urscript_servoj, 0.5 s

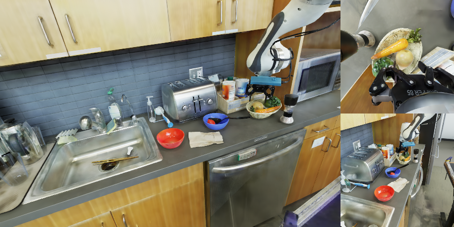R joints -16 27 -7 -119 8 153 23, 573 -240 82, 13 -3 -99, 78 62 8, 77. Camera -24 598 493, 83 -37 -42, -46 -88 -12
servoj([-0.2782, 0.4712, -0.1214, -2.0795, 0.1322, 2.6769, 0.4023])
rq_move(31)

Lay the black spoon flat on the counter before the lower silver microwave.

servoj([-0.1559, 0.2909, -0.0766, -2.0666, -0.1388, 2.3108, 0.0732])
rq_move(97)
